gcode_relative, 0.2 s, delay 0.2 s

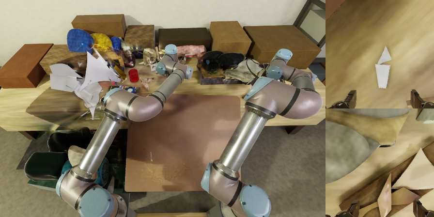R 741 -660 77, 10 0 -99, -1 -100 -1, 88. L 855 -59 67, 14 -15 -98, 71 71 0, 88. Camera -108 36 922, 63 1 -78, -1 -100 -2

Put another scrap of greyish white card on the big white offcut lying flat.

T2 G91 G1 X0.2 Y0.5 Z-12.0 A1.1 B1.2 C0.9 S41.7
